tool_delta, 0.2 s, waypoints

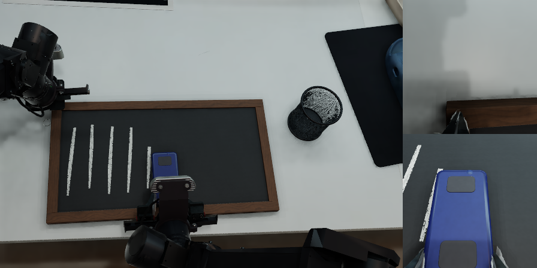R 47 839 218, -9 59 80, 99 2 10, 51. L -191 841 408, 9 97 23, 99 -12 9, 0. Camera 869, 12 91 39, 99 -14 0

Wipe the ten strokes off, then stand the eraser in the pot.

R498491499498500499460 L497499507500499500500
